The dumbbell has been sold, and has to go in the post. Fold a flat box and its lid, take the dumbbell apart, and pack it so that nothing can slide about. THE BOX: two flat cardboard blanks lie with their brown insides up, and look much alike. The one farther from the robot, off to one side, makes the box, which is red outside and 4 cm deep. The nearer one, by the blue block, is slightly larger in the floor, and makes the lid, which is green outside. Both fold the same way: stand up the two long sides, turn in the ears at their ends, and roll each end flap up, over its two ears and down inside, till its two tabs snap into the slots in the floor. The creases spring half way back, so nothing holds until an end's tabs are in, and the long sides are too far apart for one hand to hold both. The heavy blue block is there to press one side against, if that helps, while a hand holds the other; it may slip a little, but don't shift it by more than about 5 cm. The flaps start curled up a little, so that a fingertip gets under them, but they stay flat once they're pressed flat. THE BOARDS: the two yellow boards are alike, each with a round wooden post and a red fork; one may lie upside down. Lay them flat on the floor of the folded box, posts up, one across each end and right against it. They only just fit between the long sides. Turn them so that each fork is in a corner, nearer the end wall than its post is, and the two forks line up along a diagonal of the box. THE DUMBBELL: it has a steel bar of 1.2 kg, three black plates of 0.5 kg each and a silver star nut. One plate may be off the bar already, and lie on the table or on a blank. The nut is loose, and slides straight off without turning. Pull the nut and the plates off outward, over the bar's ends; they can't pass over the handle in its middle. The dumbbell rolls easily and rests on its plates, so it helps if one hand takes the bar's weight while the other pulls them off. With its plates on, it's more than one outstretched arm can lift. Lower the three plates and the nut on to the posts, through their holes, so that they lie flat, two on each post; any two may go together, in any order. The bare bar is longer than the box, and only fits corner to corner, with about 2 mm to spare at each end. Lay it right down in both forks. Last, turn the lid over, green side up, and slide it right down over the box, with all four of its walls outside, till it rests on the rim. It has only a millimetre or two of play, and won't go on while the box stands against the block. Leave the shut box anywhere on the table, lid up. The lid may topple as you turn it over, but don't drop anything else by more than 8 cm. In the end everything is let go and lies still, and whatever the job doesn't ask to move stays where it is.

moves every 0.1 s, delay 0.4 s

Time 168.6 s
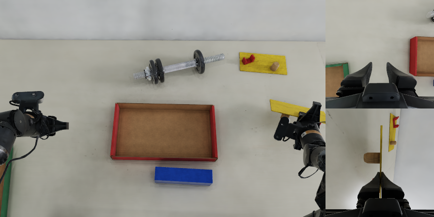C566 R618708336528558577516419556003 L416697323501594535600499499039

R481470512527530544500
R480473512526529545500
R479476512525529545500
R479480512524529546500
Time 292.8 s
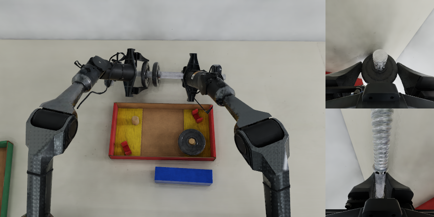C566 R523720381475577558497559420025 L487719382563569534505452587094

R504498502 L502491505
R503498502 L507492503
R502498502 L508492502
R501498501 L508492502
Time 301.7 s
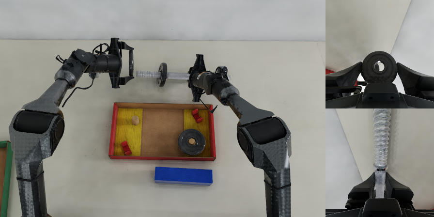C566 R529723383478578558494558419025 L475709387559567545501444583094

R489497498 L508506494
R490497498 L508502495
R491497499 L508502496
R491498499 L508502496
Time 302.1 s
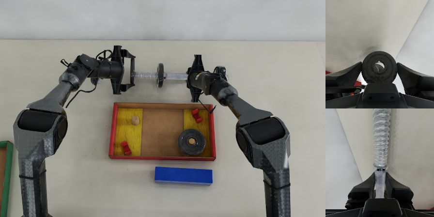C566 R528723382477578558496559419025 L475717383557572540504449586094

R492498499 L507502496
R492498499 L507502496
R492498499 L507502496
R492498499 L507502496
R492498499 L506502497
R492498499 L506501497
R492498499 L506502497
R492498499 L506502497
R492498499 L506501497
R492498499 L506501497
R492498499 L506502497
R492498499 L506502497
R492498498 L498501497
R492498499 L491500497
R492498499 L484499497
R492498499 L477498497
R493498499 L473497499
R496498500 L472495501
L472492504
R502498501 L474492506502498501490
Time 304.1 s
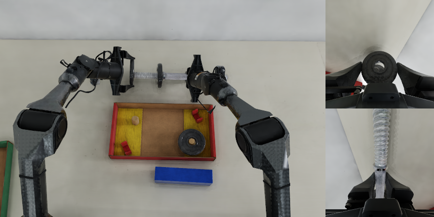C566 R527723382477578558496559419025 L474718383557572539504450587094

R504498502 L474491508503497501490
R505498502 L472490509503497501490
R505498502 L469490509503497501490
R505498502 L467490509503496501490
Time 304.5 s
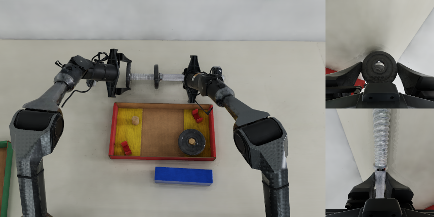C566 R524723381476578558497559419025 L471719380559573535506453588094

R505498502 L466489511504496501490
R504498502 L467489511504496501490
R504499502 L469489512504495501490
R504499502 L471489512504495501490
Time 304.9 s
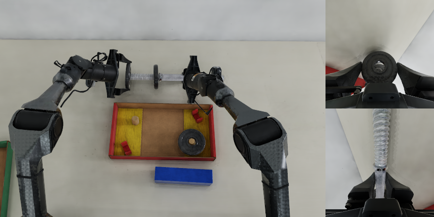C566 R524723381476578558497559419025 L471719380560573533507454588094

R504499502 L473489512504495501490
R504499501 L473489511504495501490
R503499501 L474489511504495501490
R503499501 L477490510504496501490
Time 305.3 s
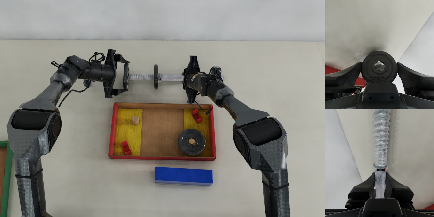C566 R524723381476578558497559419025 L469719379560573533508454588094

R503499501 L485491508503497501490
R503499501 L494495504
R502499501 L499498502
R502499501 L502499501
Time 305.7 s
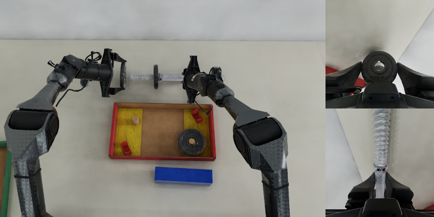C566 R524723381476578558497559419025 L465718381559573535506453588094

hold
hold
hold
hold
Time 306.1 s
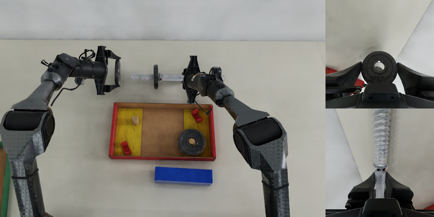C566 R524723381476578558497559419025 L462716382558572537504451587094

hold
hold
hold
hold
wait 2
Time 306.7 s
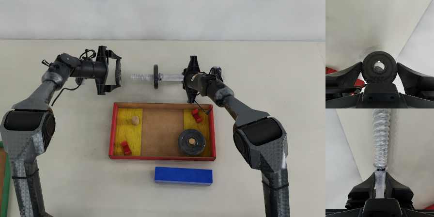C566 R524723381476578558497559419025 L462716382558572537504451587094

L499484500511502507490
L498467500521504513490
L498459496528507520490
L500456494530508522490
L505471484527510525490
L509485474523512527490
L514501464519514530490
L516511458517515531490
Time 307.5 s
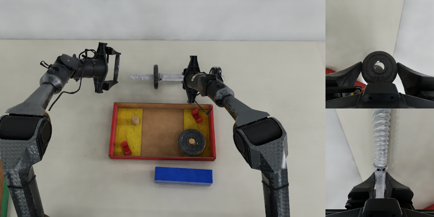C566 R524724381476578558497559419025 L462706382550570550517435574094

L516514456516517532490
L515514457515517532490
L513513459515518532490
L512511461516519531490
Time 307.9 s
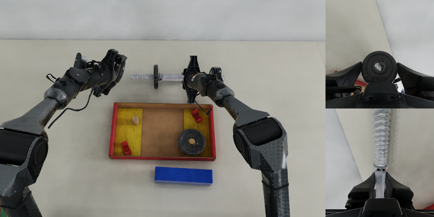C566 R524724381476578558497559419025 L466701373539568562546427551094

L511511462516520531490
L512511464516521530490
L511511468516521531490
L509512470516521532490
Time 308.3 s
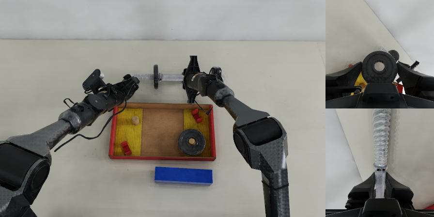C566 R524724381476578558497559419025 L472705358529570566576442528094

L504519480515518533490
L499525489514516533490
L495520498511510524490
L492513501507504515490
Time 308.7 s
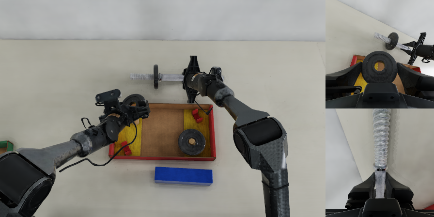C566 R524724381476578558497559419025 L478709344525568569594467499094

L492505502504501507490
L493502503504500505490
L493502502503500504490
L494502502503500504490
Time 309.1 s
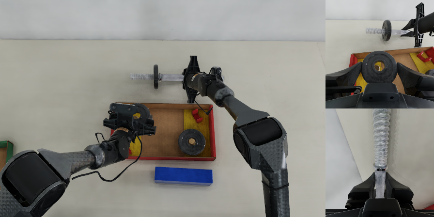C566 R524724381476578558497559419025 L480715339519566573598495480094

L495503501502501504490
L497503501501501503490
L499502500
hold
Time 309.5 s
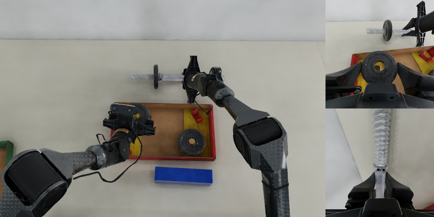C566 R524724381476578558497559419025 L479715340517565574598497480094

hold
hold
L499501500
L499503499
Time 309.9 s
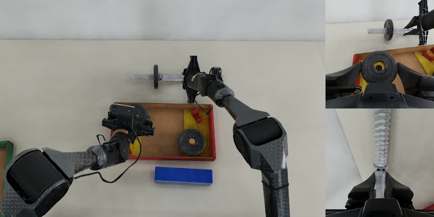C566 R524724381476578558497559419025 L478716340516564575598500480094

L499503499
L499502500
hold
hold
hold
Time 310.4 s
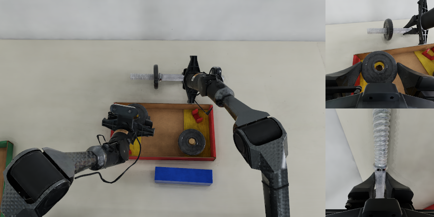C566 R524724381476578558497559419025 L478716340516564575598501478094

L499502501
L499505501
L499507500
L499507500
L499507500
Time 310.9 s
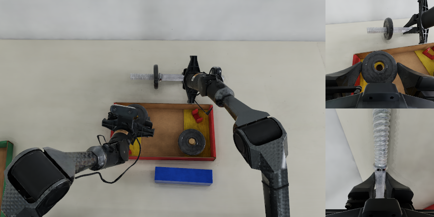C566 R524724381476578558497559419025 L478716340516564575598501478094

L499507501
L499508501
L499509500
L499509500
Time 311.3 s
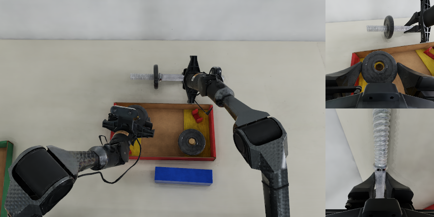C566 R524724381476578558497559419025 L478718340516564575598501479094

L499507500
L499504501
L498503500
L498503499
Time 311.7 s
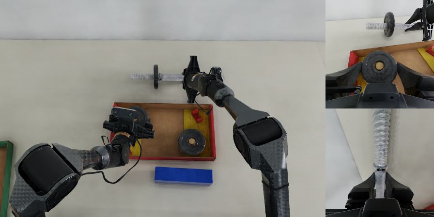C566 R524724381476578558497559419025 L478721340516565575598501479094

L497503499
L498503499
L498503499
L498503499
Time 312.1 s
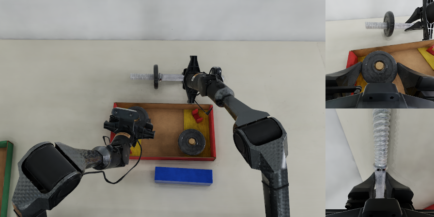C566 R524724381476578558497559419025 L479722340516564575598501478094

L498503499
L498503499
L498502499
L499502499
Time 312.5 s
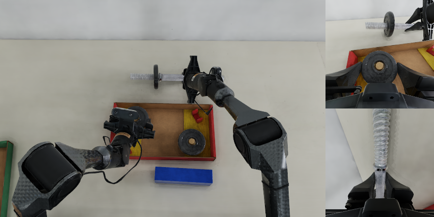C566 R524724381476578558497559419025 L479722340516563576598501478094

L499502499
L499502499
L499502499
R500502500 L499503498498500500514
R500505500 L499504497498500500507
R500506500 L498490494498500500506
R499508500 L497476491
R499510500 L498467495494496492500
R499511500 L499466500489492484500
R499511500 L503475509485488473500
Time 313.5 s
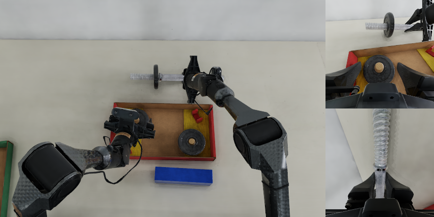C566 R524724381475578558496559419025 L479721340516563576598500479099

R499511500 L506481517484485467500
R499511500 L508487521483484464500
R499511500 L510489522482485464500
R499511500 L510490523480486464500
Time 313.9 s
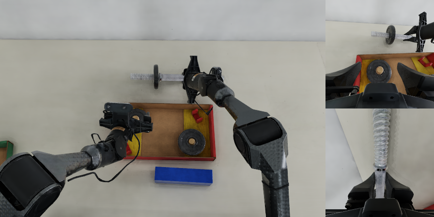C566 R524724381475578558496559419025 L477710341517565574599487489099

R499511500 L510494523479487465500
R499510499 L510500522477488466500
R499510498 L511502523476488465500
R500509497 L512504523475488465500
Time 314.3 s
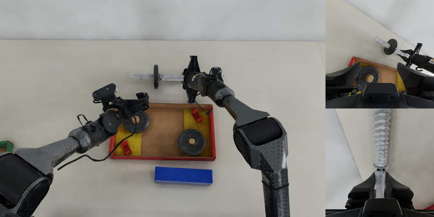C566 R524724381475578558496559419025 L477704350527568568585450515099

R500509496 L512506523474488465500
R500508496 L512508523472489466500
R500508496 L512509524471491466500
R500507496 L512510525470493466500
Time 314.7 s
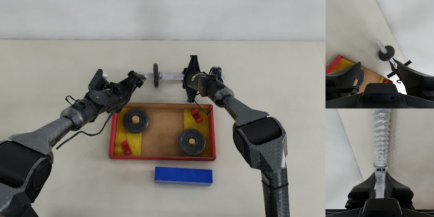C566 R524724383475576560496561421025 L478703360541569559556430544099

R500507496 L511510525470495467500
R500507496 L510507513479499478500
R500507497 L508502501488502488500
R500506497 L507499494496505495500
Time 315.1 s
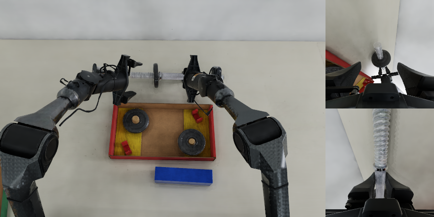C566 R524724383475576560496561421025 L480706371557567548518433572099

R500506497 L509497492499506498500
R500505497 L508498492499506499500
R500505497 L507499492499505499500
R500505497 L506500493499504499500
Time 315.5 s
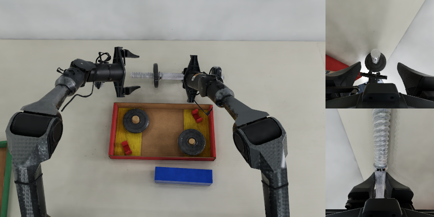C566 R524724383475576560496561421025 L480709378568562540498448585099

R500505497 L504500495500503499500
R500504498 L503500497
R500504498 L502501499
R500504498
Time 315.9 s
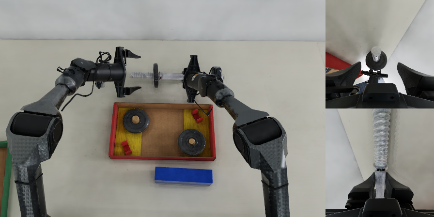C566 R524724383475576560496561421025 L481709377570561537499449586099

R500504498
R501503498
R501503498
R500503498
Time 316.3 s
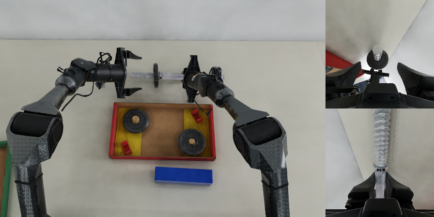C566 R524724383475576560496561421025 L482709376571561536501449586099

R500503498
R500503499
R501503499
R501502499
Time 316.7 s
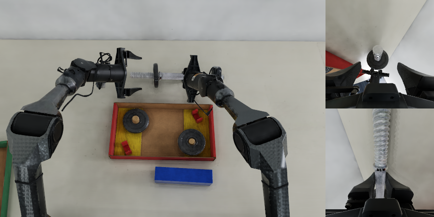C566 R524724383475576560496561421025 L482709376571561536501449586099

R500502499
R500502499
R500502499
R500502499
R500502499
R500502499
R500502499
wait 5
R501501499500500500514
R501501499500500500514
R500501499500500500512
hold
R500496501
R500496501
R500496500
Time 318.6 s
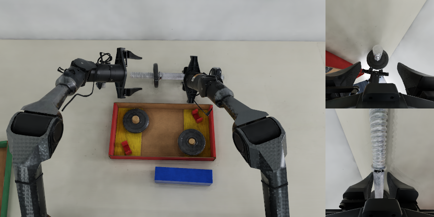C566 R524725382475577559495560420036 L482709376571561536501449586099

R500496500
R500497500
R495496500500498502500 L504504501500499502500
R490496500499497505500 L508508503500497503500
R487496501498496507500 L512511505500496504500
R485496501497495508500 L512512506499495505500
